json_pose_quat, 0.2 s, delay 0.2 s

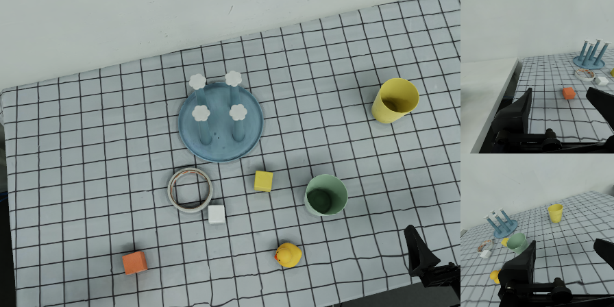R 169 -303 148, 92 -6 -39, -15 -97 -21, 100. L 175 291 158, 94 -3 -33, -7 -99 -9, 100. Camera 202 20 778, 28 -5 -96, -27 -96 -3
{"right": {"position": [0.169, -0.303, 0.148], "rotation": [0.047, -0.826, 0.121, -0.548], "gripper": 0.100}, "left": {"position": [0.175, 0.291, 0.158], "rotation": [0.019, -0.814, 0.053, -0.578], "gripper": 0.100}}

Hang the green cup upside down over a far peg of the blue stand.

{"right": {"position": [0.171, -0.298, 0.137], "rotation": [0.045, -0.866, 0.106, -0.487]}}
